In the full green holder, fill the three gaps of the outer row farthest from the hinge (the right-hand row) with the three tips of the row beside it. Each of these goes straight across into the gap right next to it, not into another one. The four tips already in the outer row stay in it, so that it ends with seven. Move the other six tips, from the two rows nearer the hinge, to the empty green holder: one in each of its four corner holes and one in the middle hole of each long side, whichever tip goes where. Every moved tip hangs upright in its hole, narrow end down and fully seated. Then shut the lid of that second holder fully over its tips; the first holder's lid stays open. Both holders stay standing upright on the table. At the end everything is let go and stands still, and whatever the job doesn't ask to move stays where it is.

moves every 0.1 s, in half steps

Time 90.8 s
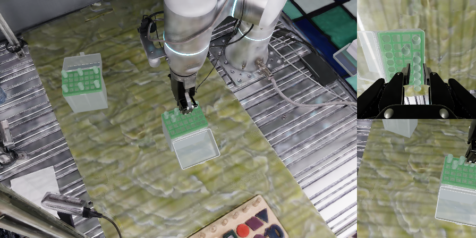C564 R508710361500600500538500407022e568556447

R490458485500438500500
R490480485500408500500
R492496486500402500500
R492504486503400499500
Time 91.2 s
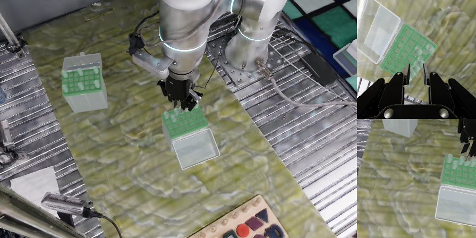C564 R506706359500600500588500453022e569556447

R488504484503400499500
R487504482500400500500
R491506488500408500500
R494506490502416501500
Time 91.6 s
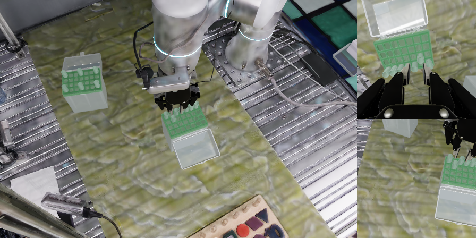C564 R503706356500600500597500525022e565556444

R493512487500454500500
R493520484500490500500
R495516493
R499508497
